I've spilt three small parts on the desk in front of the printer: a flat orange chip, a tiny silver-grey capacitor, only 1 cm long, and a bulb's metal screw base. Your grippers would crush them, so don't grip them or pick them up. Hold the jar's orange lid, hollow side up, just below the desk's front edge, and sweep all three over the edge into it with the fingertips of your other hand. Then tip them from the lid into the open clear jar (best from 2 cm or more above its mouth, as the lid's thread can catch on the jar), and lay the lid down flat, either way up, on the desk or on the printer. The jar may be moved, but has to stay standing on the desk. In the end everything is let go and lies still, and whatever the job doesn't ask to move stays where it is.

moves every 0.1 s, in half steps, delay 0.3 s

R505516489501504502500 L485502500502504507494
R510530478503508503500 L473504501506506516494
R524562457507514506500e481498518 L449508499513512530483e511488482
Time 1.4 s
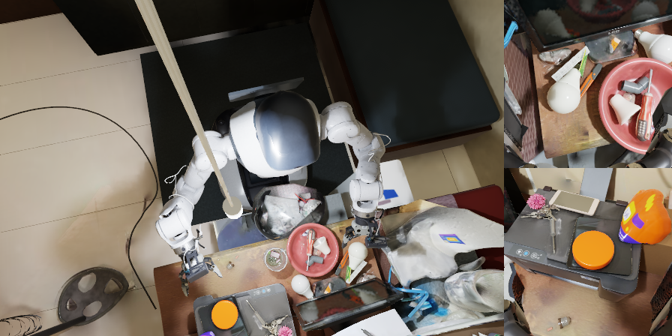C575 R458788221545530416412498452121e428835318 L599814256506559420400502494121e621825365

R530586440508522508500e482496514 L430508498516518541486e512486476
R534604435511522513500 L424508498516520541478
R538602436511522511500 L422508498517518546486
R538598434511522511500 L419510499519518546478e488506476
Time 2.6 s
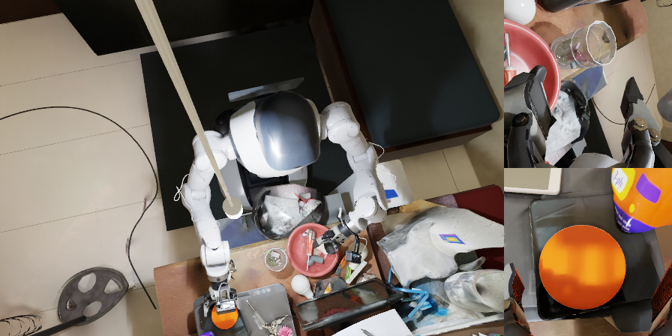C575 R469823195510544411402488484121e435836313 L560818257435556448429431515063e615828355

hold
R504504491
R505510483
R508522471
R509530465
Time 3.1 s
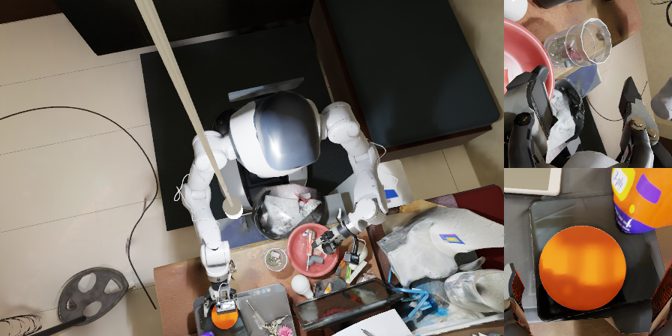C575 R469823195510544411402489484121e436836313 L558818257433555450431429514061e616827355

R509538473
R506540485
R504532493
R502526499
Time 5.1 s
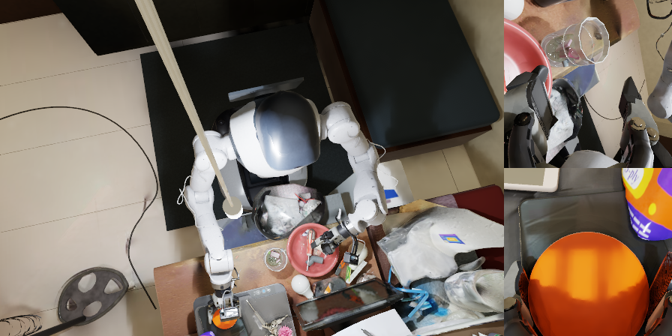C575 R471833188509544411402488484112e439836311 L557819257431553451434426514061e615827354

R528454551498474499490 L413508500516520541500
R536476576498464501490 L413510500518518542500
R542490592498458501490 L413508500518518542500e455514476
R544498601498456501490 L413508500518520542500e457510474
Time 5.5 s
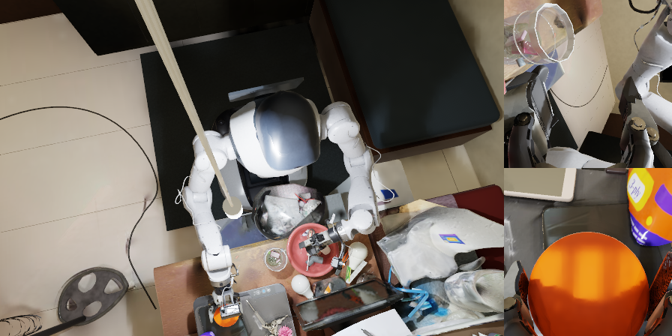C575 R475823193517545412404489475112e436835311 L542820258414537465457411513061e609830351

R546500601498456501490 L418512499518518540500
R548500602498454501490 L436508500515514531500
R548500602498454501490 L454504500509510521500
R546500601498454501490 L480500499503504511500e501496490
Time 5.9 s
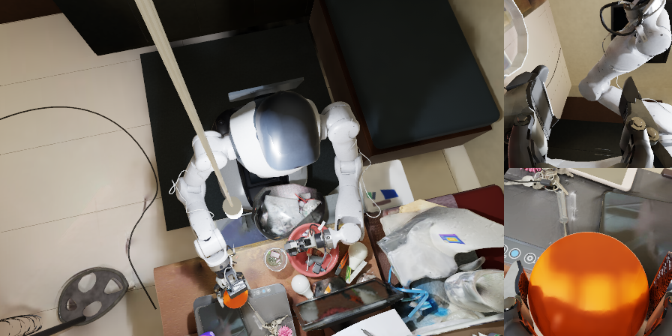C575 R485821211543543421416489448112e429836321 L525821257403512480486401506061e600833346

R548500602498454501490 L491498502e516492494
R548500600498454501490
R548500600498454501490
R534500573499466502490
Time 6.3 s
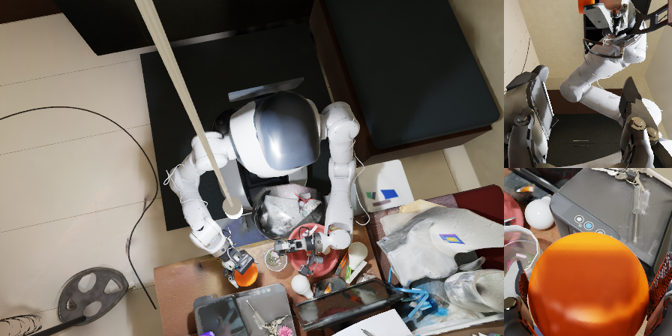C575 R496821232568542440438488422112e422835330 L518821257401500486500400500061e594834344

R524500550500478500490
R512500524500488500490 Le514494495
R504500509 Le514494495
hold
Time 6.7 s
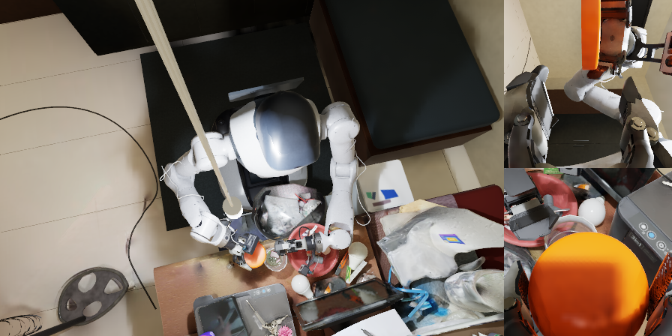C575 R504821249581542460461488409112e417833334 L518822258401500486500400500061e596833344

hold
hold
hold
L490500497
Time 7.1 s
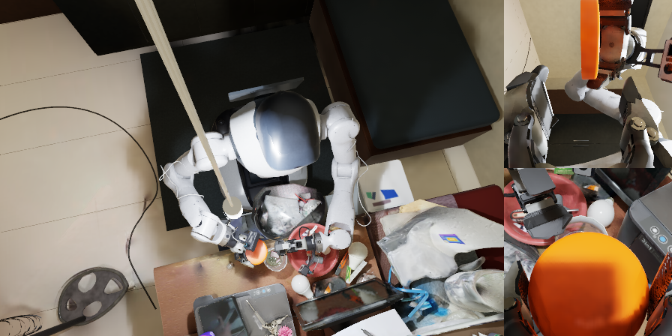C575 R506821251583542463465488407112e416832334 L518822258401500486500400500061e597833343

L482500497
L466498495500502500491
L456500495501502498491
L448498492500500500487
L448498492502500501492
L460500496502500501492
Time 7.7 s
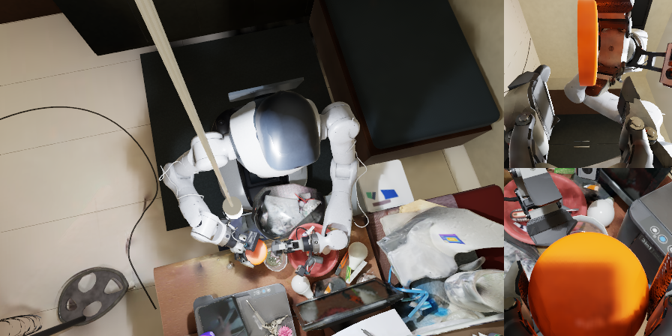C575 R505821251583542463465488407112e416832334 L513821257401500486500400501056e595833342

L474500497
L488502497500500500461
L494502498500500500463
L498504499501500498474
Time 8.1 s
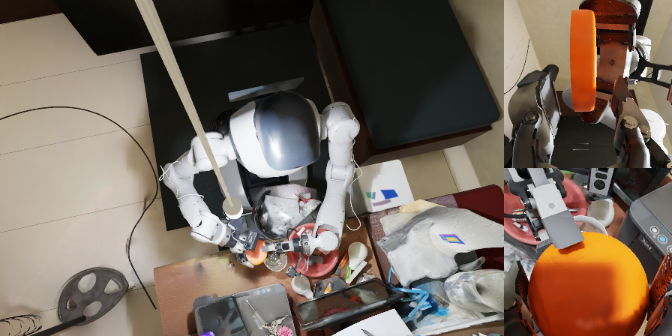C575 R505821251583542463465488407112e416832334 L505820256401500486500400501044e591833340

L498502499502500501487
L500502500502500501487
L500500500502500501487
hold
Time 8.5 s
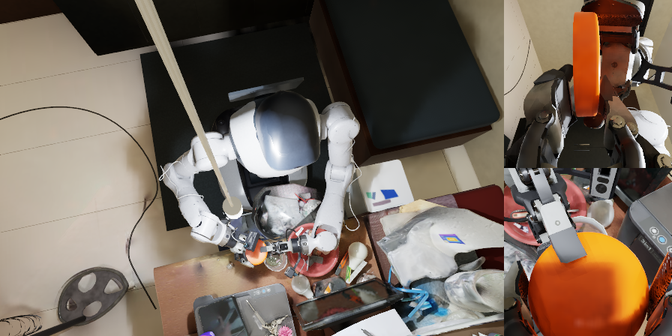C575 R505821251583542463465488407112e416832334 L504821255401500486500400501020e590833339

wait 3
R500502500499500502514
R500500500499500502510
R500500500500500500508
hold
hold
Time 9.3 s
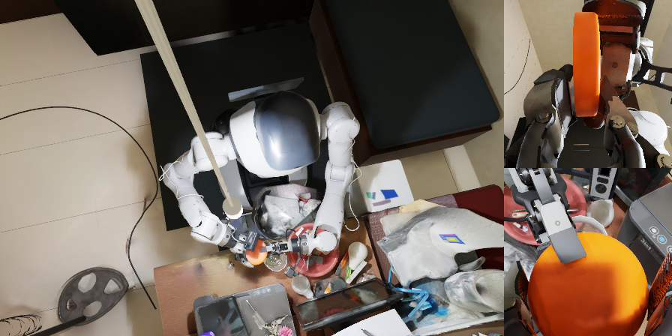C575 R505821251583542463465488407115e416832334 L504821255401500486500400500020e590833339

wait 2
R488500507
R472500513
R443506518501500502500
R423512519502500507500
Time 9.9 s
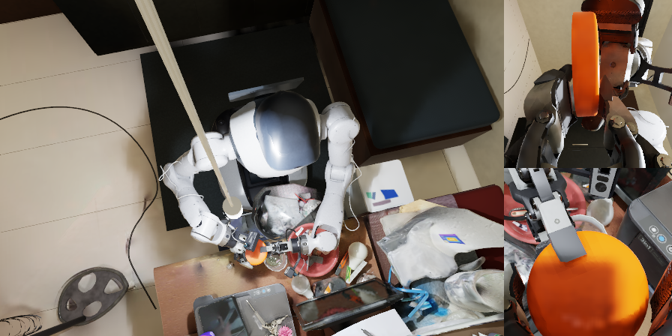C575 R505821251583542463465488407120e415832334 L504820255401500486500400500019e590833339

R415534502509500515485
R418552489513498520485
R422572467521496528468 L496502507490502489490
R425586453526494534476e441428433 L492502514481506476490
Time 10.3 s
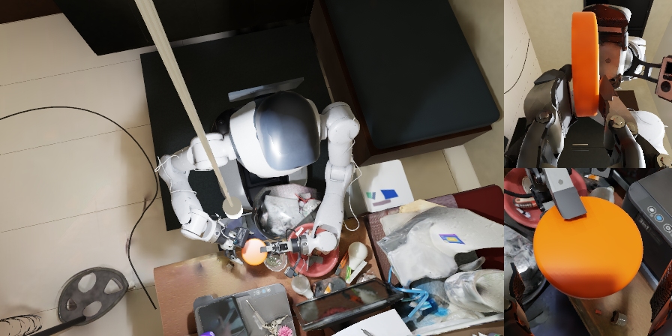C575 R494823255582544465466488407118e411828340 L504821255401500486500400500019e590833339

R428590444526492536464e448420414 L483494526462512457490
R428592444527490538476 L478492536449514441490
R434586445525490540464 L474488543443516435490
R438578444520490541476 L474490545443518435490
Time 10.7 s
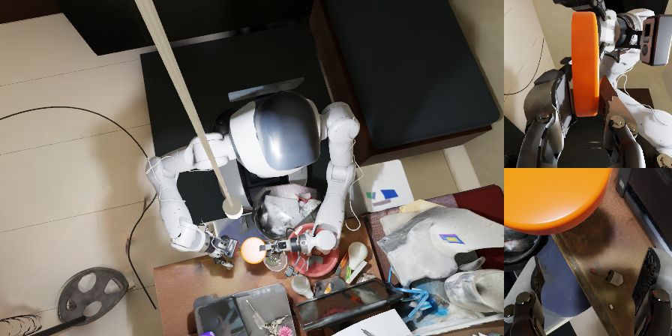C575 R480837249574564476472497404082e402819333 L503822257401511488488401509019e593831337

R461562450514484541472e528478408 L472494544443520435490
R481550456507480543483e541484409 L472496542440520437490
R500536463500474548479 L469506539437524440490
R515528469497468549486 L466516536438528444490
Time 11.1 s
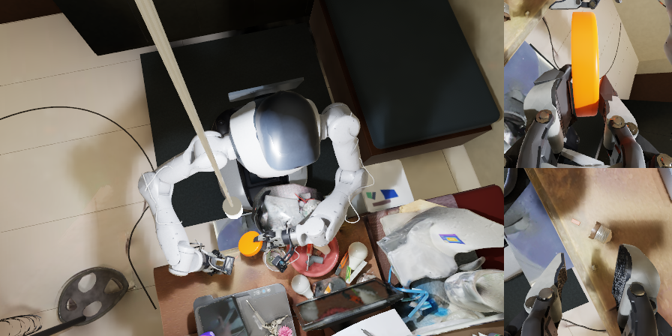C575 R467856240553584495479507402041e401810315 L498822265414549486450427546019e600823328

R528524474495466548483 L461532531439532451490
R515522473494466552490 L456540526435536456490
R510514478496476540488 L451556520436542460490
R507506481495484528494 L447564519436548462490
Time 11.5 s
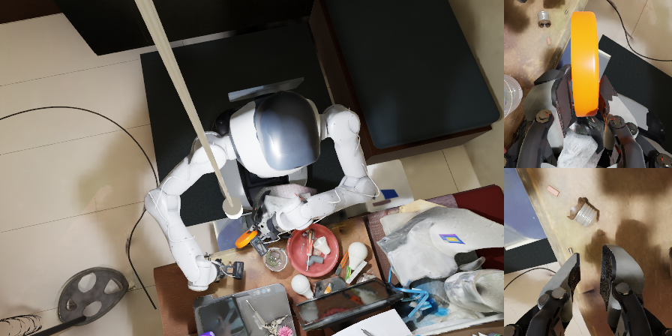C575 R466865234522597503496504400015e410806299 L492825271436571470440478577019e601811317

R503502488496492514500 L449572513436548462490
R501500496 L451574512437550465490
Re498470491 L449576511437550465490
Re497464489 L452578510437548465490
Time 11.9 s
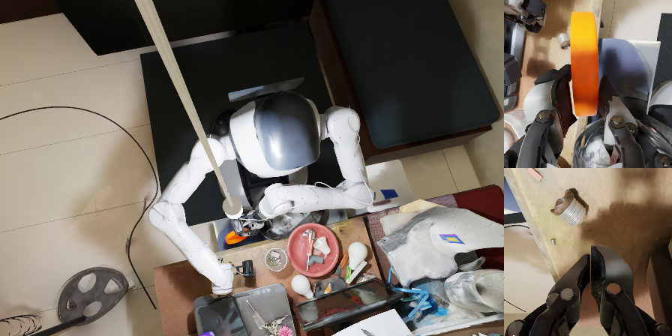C575 R468868231497600502511503401000e416797288 L482836274445569453467533588019e596804310

R493496494 L454578510443544466490
R495496495 L457580507446538469490
L460584504455528476490
Re500472492 L464586503463520482490e439534513
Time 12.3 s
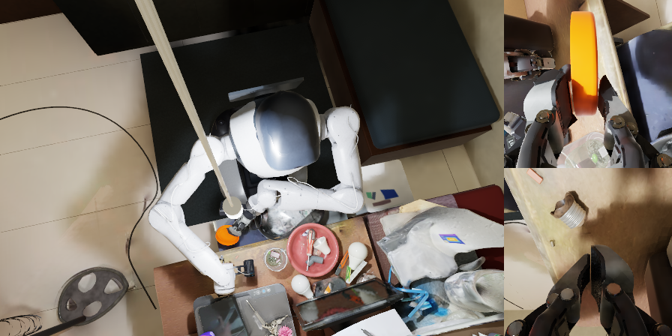C575 R469869231496600502513503401000e417793286 L472850275442559443507573568019e587799305

Re499466489 L468590502472508488490e445554529
R493496496 L472594503481500493490
R495496497 L474596504490492499490
L478594498493488502490
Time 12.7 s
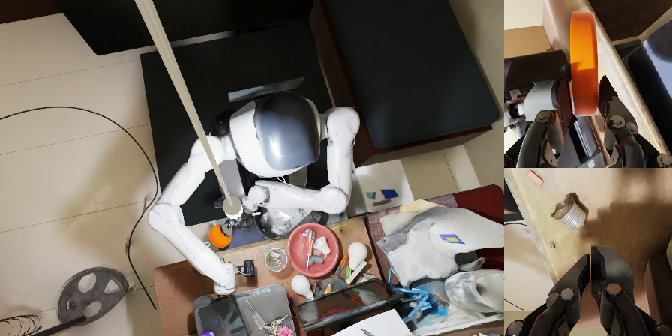C575 R469869231497600502513503401000e417791285 L464866275440548437529587539019e574802306

Re502472492 L485576502495490503490e464566559
Re503466490 L489552503498492501490e478554552
R495496497 L498530501502494501490
R499496496 L499510502
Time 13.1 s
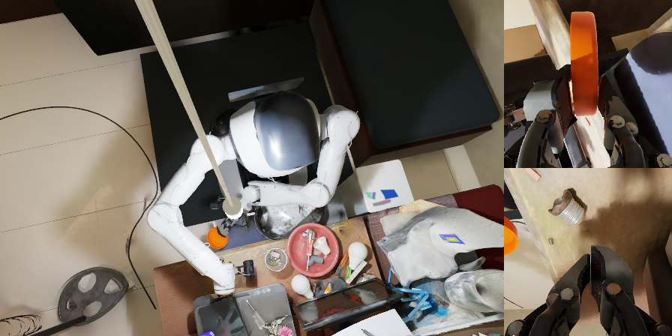C575 R469869231496600502512503401000e417788284 L459883274443543430528590532019e563813314

hold
hold
hold
R487512509498504499500 L498508499
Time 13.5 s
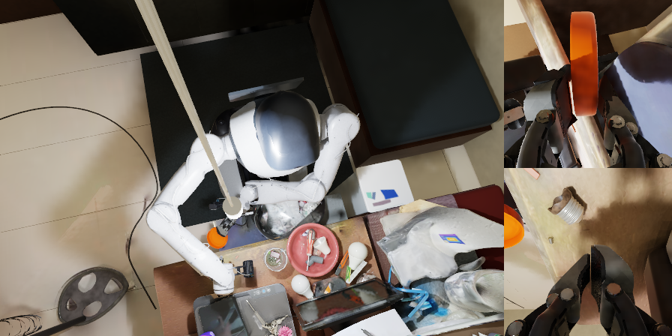C575 R468868230496600502512502401000e416784284 L458889274445542428527591533019e561819320

R472522519496508499500 L498516499499498502490
R444546539496512501500 L500528494497496503490
R429562549494516500500 L501538488495494503490e480530542
R443570543496512501500 L507528473498488501490e479528540
R466568528499506502500 L514518462499482502490
R488550513 L509502467499486502490
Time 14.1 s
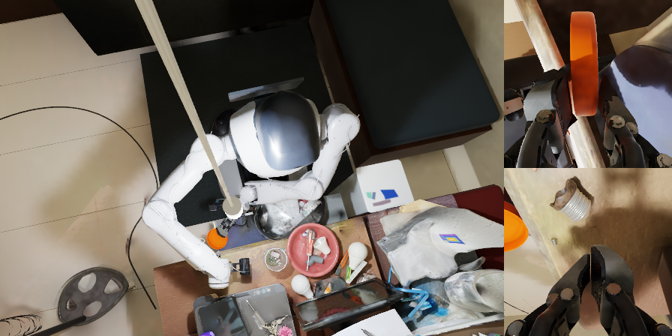C575 R462874234497600498506498400000e411786288 L458892273445540426524592532019e559821322

R494534507 L506502477500490500490
R499518502 L503500488
R497514505 L502500494e500506508
R496514509 Le504506507
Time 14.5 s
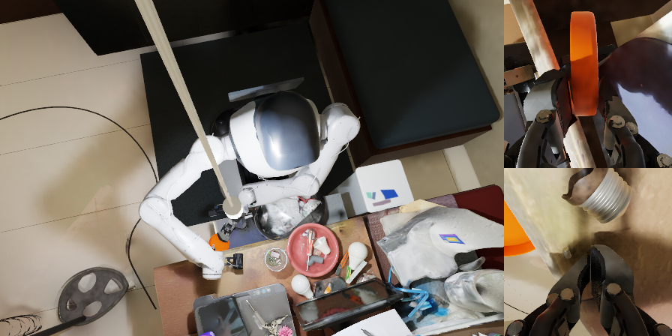C575 R456884238496600496502496400000e407789292 L459895267452539421521592533019e555824328

R494514509
R494514509 L502504499
R496514509
R496514509
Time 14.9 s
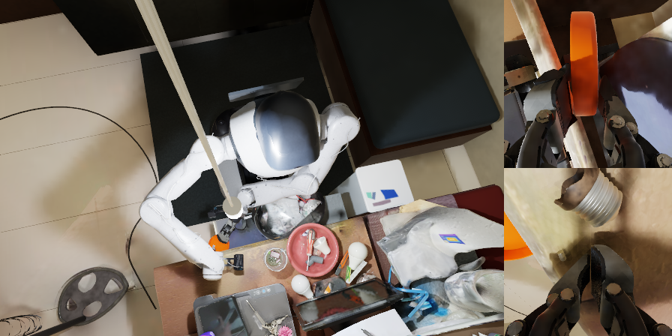C575 R457884237497600496502496400000e408789292 L459894266453539421520592533019e554825329

R494514509
R494514509
R496508509
R495502511
